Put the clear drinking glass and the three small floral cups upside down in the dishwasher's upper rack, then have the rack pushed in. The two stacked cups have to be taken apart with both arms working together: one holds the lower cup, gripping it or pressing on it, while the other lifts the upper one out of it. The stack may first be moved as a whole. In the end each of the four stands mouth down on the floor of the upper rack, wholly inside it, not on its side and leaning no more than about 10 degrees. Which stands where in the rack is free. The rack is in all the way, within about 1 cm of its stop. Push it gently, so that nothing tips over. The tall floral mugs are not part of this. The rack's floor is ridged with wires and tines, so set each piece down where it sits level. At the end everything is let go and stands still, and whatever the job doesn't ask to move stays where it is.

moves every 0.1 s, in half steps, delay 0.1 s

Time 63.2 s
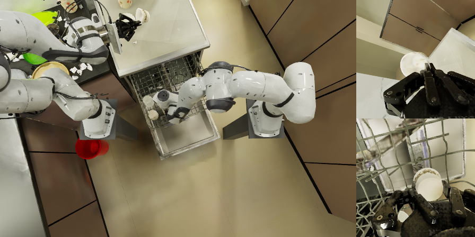C580 R483859332500600498515498401058e546701318 L457720408580529553503585448006e369619303

R499514502
R500508500
R502504501
R502504501
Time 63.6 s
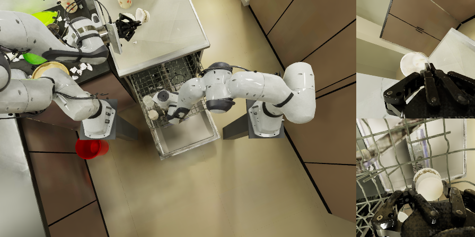C580 R483860332500600498515498401058e546703318 L457720408580529553503585448006e369619303

R502504501
R502504501
R502504501
R502504501
R502504501
R502504501501498498530
R502504501501498498530
R502504501501500498530
R500500500502500501523
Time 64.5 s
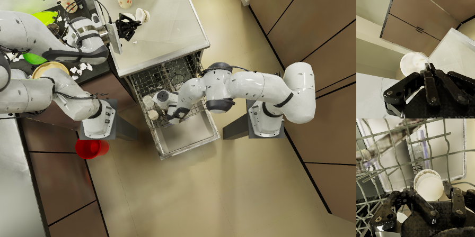C580 R483861332501600499515499401077e546700318 L457720408580529553503585448006e369619303

R498450499502500501515
R501404498500500500506
R503374499
R507384500
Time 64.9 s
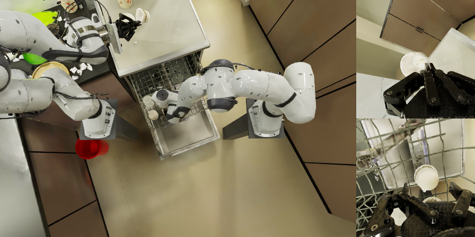C580 R482844331500600499515499401087e547689318 L457720408580529553503585448006e369619303

R511398509496502500500
R514396515490504501500
R516392528479508504500
R520398537473510507500
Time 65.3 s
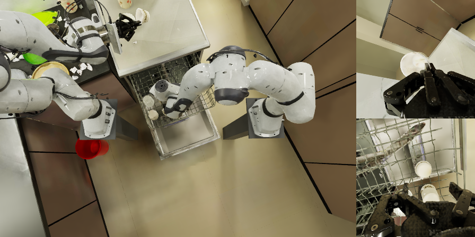C580 R483822335499600492511493401087e553669324 L457720408580529553503585448006e369619303

R522404545470512508500
R521406543468514507500
R517402538467512508500e576442587
R518402541467512508500e579450579
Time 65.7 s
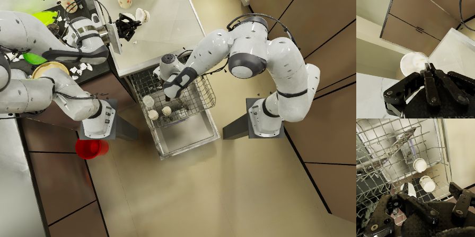C580 R487802345491595471502471404087e567654342 L457720408580529553503585448006e369619303

R519404546467512508500
R516402544468512511500
R510404543469514514500
R510406546469512517500
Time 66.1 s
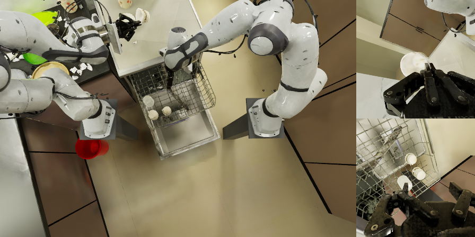C580 R491779358478584450494447415087e583645355 L457720408580529553503585448006e369619303

R505412550472512523500
R498416550475512527500
R496426546478512529500
R491432546480510530500
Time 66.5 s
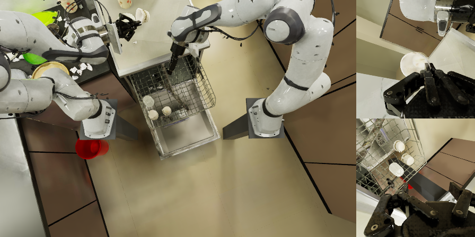C580 R491765368461570440497434425087e594641360 L457720408580529553503585448006e369619303

R489438547482510534500
R485442545482510534500
R482450545487510534500
R482454545489510535500
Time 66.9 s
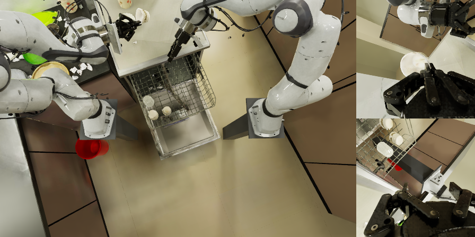C580 R488753378441550437509426433087e602643366 L457720408580529553503585448006e369619303

R480458542489512535500
R483462541490510536500
R478464541492510537500
R476464541493510535500
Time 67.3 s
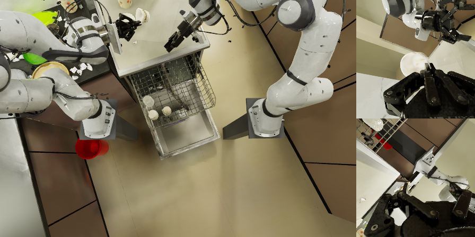C580 R484745388426528440523426437087e607648373 L457720408580529553503585448006e369619303

R478468541495510536500
R478468541495510536500
R478468541495512536500
R478468541495512536500
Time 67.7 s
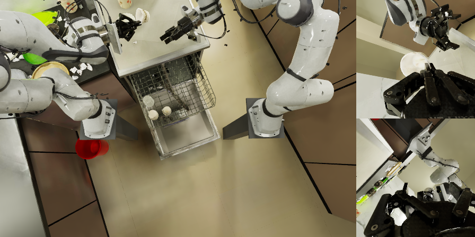C580 R479738398416502446538432437087e611659381 L457720408580529553503585448006e369619303

R478468541495510536500
R479470543495510536500
R479470543495510536500
R480468542495510536500
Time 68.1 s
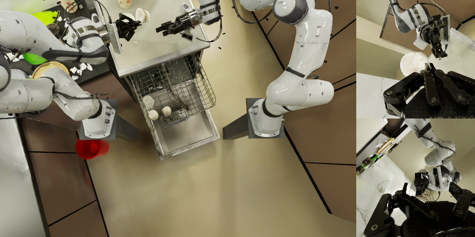C580 R475732406415477453550441437087e613672387 L457720408580529553503585448006e369619303

R479466543495512536500
R478468545495512536500
R479470543495510536500
R479470543495510536500
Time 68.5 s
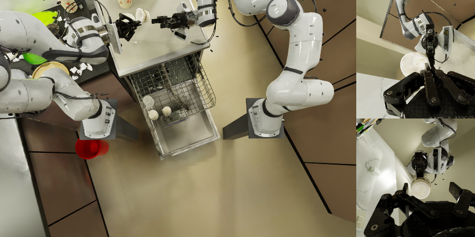C580 R471726414419456461558452435087e612684390 L457720408580529553503585448006e369619303

R486482527497506521500
R493494508
R500492500
R502494501
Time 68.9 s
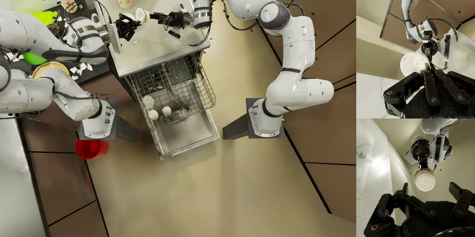C580 R469724417423448463561456434087e609692391 L457720408580529553503585448006e369619303

hold
hold
hold
hold
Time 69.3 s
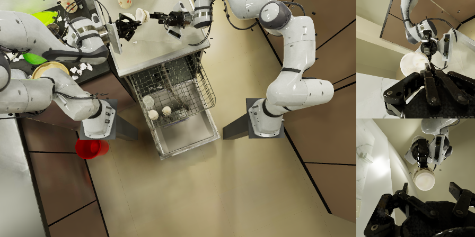C580 R469723417423448463561457434087e608691391 L457720408580529553503585448006e369619303

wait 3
R476478493
R452456488499502502500
R438456482
R448470481
R481488493
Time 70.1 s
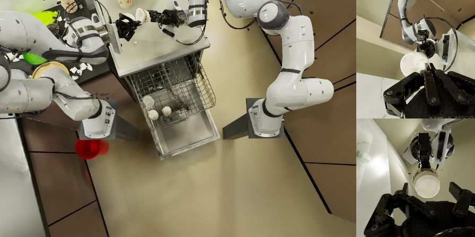C580 R458716413423447464561457433087e605689390 L457720408580529553503585448006e369619303

hold
R502502504
hold
hold
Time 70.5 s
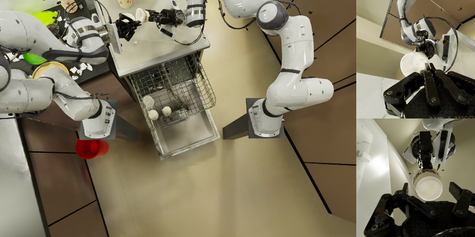C580 R458715413423447464561457433087e604689389 L457720408580529553503585448006e369619303

hold
hold
hold
R500498500500500500460
R500498500500500500460
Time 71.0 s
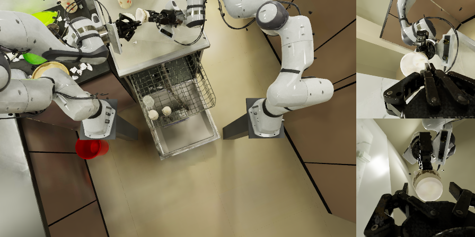C580 R458716413423447464560456433085e604689389 L457720408580529553503585448006e369619303

R500500500500500500460
R500500500500500500460
R500500500500500500460
R499498497500500500460
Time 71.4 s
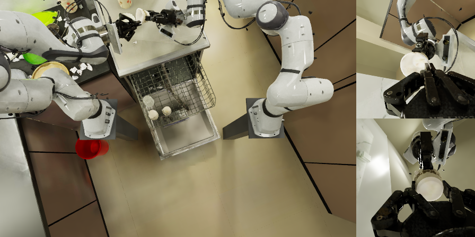C580 R458716414423448465560456433058e604689389 L457720408580529553503585448006e369619303

R499498497500500500460
R501498498500500500460 L500500500500500500521
L500500500500500500521
L500500500500500500520
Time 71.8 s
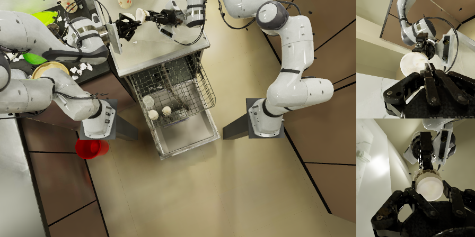C580 R458715413423447464561457433058e604689389 L457720408580529553503585448019e369619302

R500502504 L498500499500500500511
R509508508 L484494488
R519514511 L469488477
R533526503502496492490 L458482468
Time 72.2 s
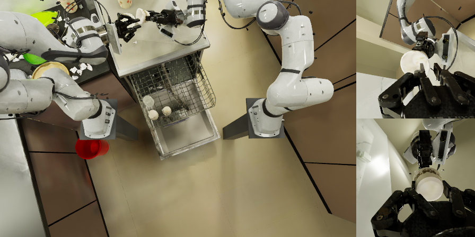C580 R460717414422448465560456433058e605687390 L454720407580529553503585448026e366621299

R538532490503494483490 L460484469
R535532472505490473490 L478492482
R528530461506488466490 L494496494e477510496
R524532456506488462490 Le487504511
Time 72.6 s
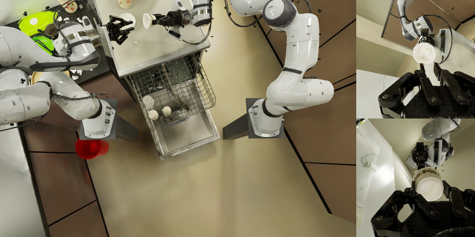C580 R467724410417463458556448435058e610679389 L449717403580529553504585448026e358625291

R525532457505490464490
R528534456505490464490
R529534459505488464490
R526534460507488465490
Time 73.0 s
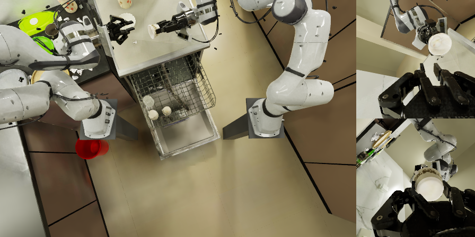C580 R473732400414492449543435437058e611663384 L449717403580529553503585448026e357625292

R526532460507488465490
R527536458505488464490 Le486504508
R526534460505488464490 Le483506509
R526534460505490464490
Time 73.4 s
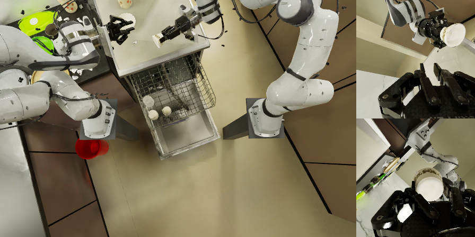C580 R479739391420516442530428438058e609652377 L449717403580529553503585448026e356626292

R526534460506490462490
R529538459506490462490
R526538460508490463490
R527544458507492465490
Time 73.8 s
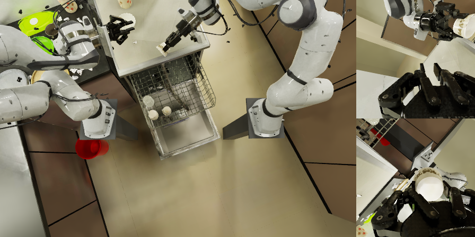C580 R484746383430537438517425436058e606645370 L449717403580529553504585448026e355626293

R527546458508494463490 Le487504511
R526546460509494466490 Le484506511
R524546459510494467490
R522548459509498468490
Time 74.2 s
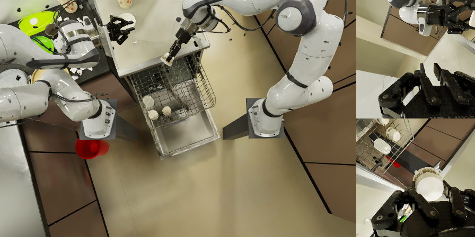C580 R490756372447559439498427432058e600640362 L449717403580529553503585448026e353627294

R522550462511500469490
R520550463512500472490
R519552465512500472490
R517552464513502475490 Le482508510
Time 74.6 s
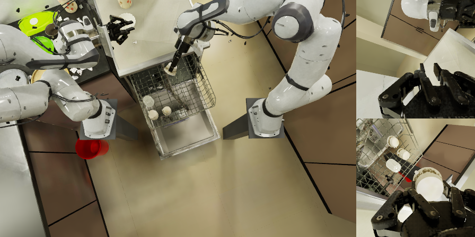C580 R494767364460573444484434426058e595638357 L449717403580529553503585448026e352627294

R516552465514504476490 Le479508511
R515552467515506479490
R515554467515506479490
R512556468516506481490
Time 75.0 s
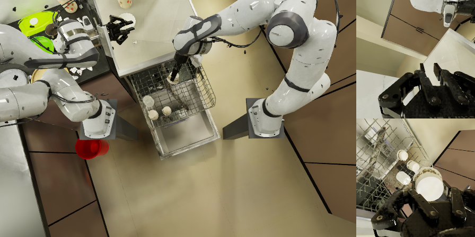C580 R498778356471583453471446421058e589639352 L449717403580529553503585448026e351628295

R509558468516506484490
R507558469515508486490
R507558472516510484490 Le484508511
R506558474517510487490 Le481508512
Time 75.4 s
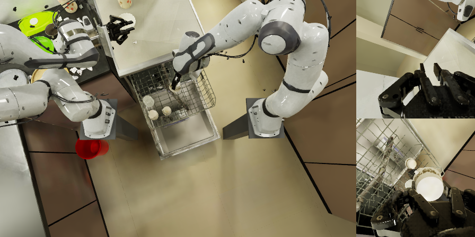C580 R500789349477590463462457418058e582641348 L449718403580529553503585448026e350628295

R506558471519508488490
R507560472519508488490
R505558473519510488490
R503556472519510488490
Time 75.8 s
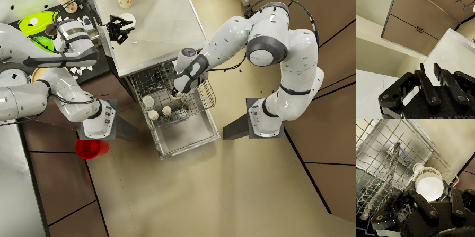C580 R501801342484596476453471417058e572646340 L449717403580529553503585448026e348629296

R505558473517510487490 Le482508510
R502558473516510489490 Le479510511
R501558475518508490490
R503560476518508490490
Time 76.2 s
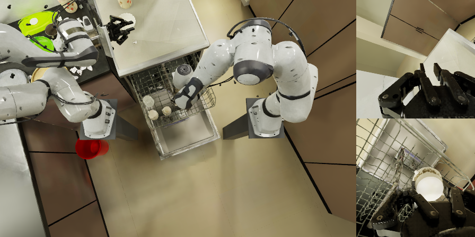C580 R504815334492599490445487418058e560655326 L449717403580529553504585448026e346630297

R500560477515508490490
R499562483511506493490
R501564491510506494490
R497566494508504495490 Le484508511
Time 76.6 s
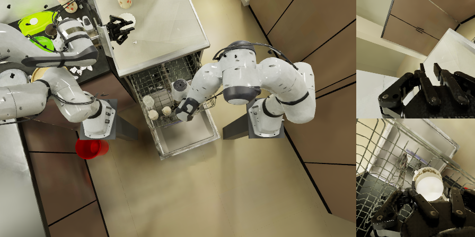C580 R505826330497600497441496420058e554664316 L449717403580529553503585448026e346630297

R493566491506502497490 Le480510514
R494538499
R495532504
R496532502
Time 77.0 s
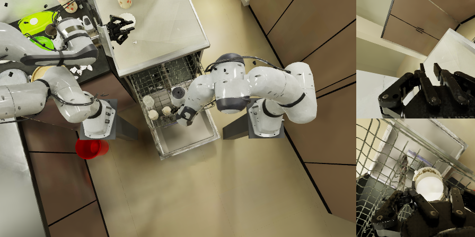C580 R505836329499600500440499420058e550674312 L449717403580529553504585448026e344631298

R496544500
R496528500 Le482510510
R494516499 Le479512511
R496516500
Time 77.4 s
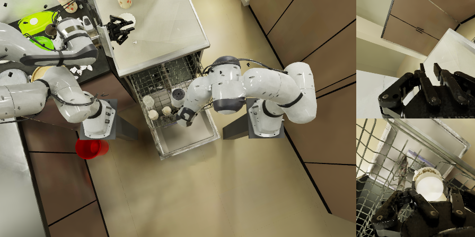C580 R505843329499600500440499420058e548680313 L449717403580529553504585448026e343632299

R497522501
R496520502
R494514499
R496514500 Le487510511
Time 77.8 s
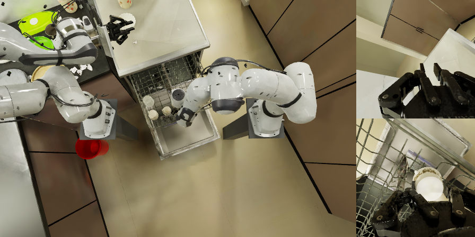C580 R505846329499600500440499420058e547682313 L449717403580529553503585448026e341633300

R497516501 Le483512513
R496516502
R496508500
R496502500
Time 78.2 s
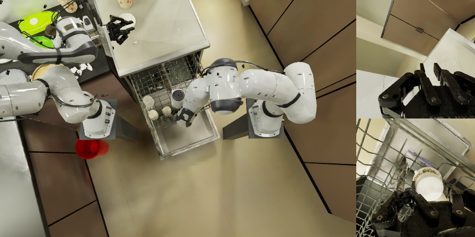C580 R505849329499600500440499420058e547684313 L449717403580529553504585448026e340634301

R496500500
hold
hold
hold
hold
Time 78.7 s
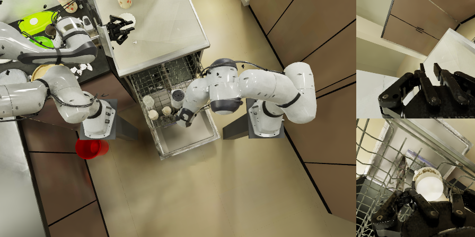C580 R504849329499600500440499420058e547685313 L449717403580529553503585448026e340634301

hold
hold
hold
R497520501 L500500500500500500540
R496536500501502498490 L500500500500500500540
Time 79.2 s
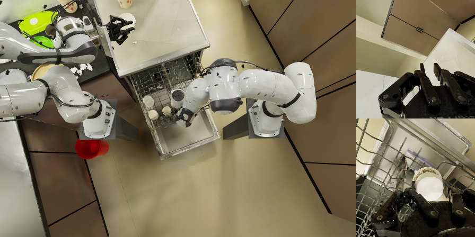C580 R504851329499600500440499420058e547687313 L449717403580529553503585448032e340634301

R496540500 L500500500500500500540
R497528501 L500500500500500500540
R497518501 L500500500500500500540e487510511
R501518503 L500500500500500500534e484512511
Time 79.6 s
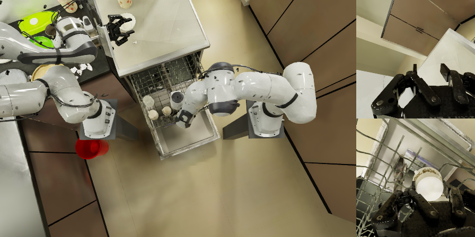C580 R504857329499600500439500420058e546693313 L449717403580529553503585448067e339635301

R499518502 L502500501498500499525
R499514502 L499502502500500500517
R499508502 L500502500500500500508
R500508500
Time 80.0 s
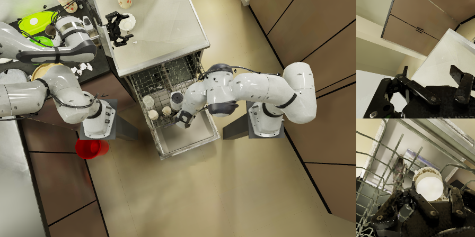C580 R504860329499600500439500420058e546695313 L449717403580529553504585448088e337636302

R499510502 Le486510508
R499512502 Le484514511
R500508500
R502506501
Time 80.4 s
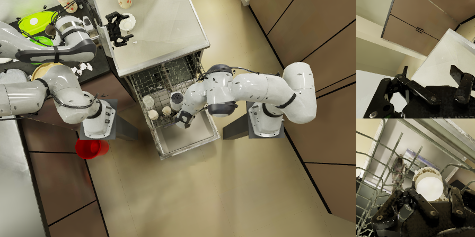C580 R503861329499600500439500420058e546697313 L449717403580529553504585448088e336637303

R502506501
R502506501
R502506501
R502506501
R502506501
R503506502
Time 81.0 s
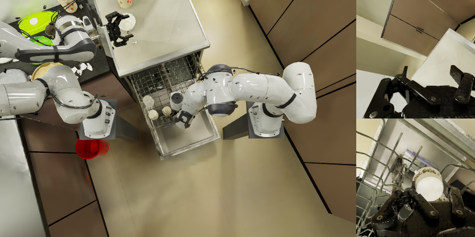C580 R503861329499600500439500420058e546697313 L449718403580529553504585448088e336637303

R503506502
R503506502500500500520
R503506502500500500520
R503506502500500500520
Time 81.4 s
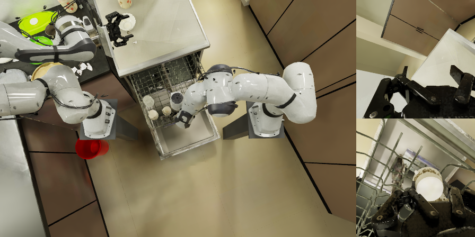C580 R504861330499600500439500421068e546697313 L449717403580529553504585448088e336637303

R500502500500500500514
R498462496500500500506
R501426498
R505404499
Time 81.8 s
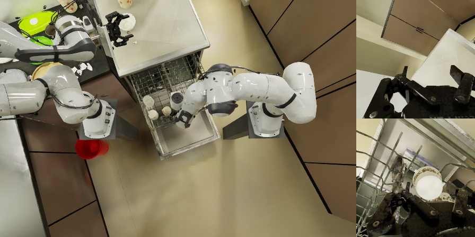C580 R502852329498600500439499420078e547689313 L449717403580529553504585448088e336637303

R508410502
R508420502
R508418502
R505448499
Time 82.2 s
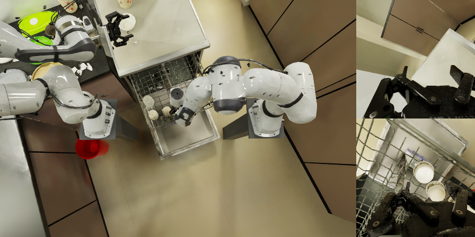C580 R503837329498600500440499420078e549676312 L449717403580529553504585448088e336637303

R507484500
R505510503
R501506503
hold
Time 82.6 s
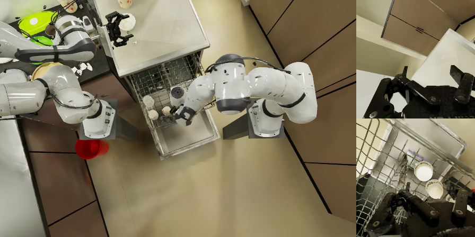C580 R503835329499600500440500420078e550672311 L449717403580529553504585448088e336637303

hold
hold
hold
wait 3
R524498484507484500460
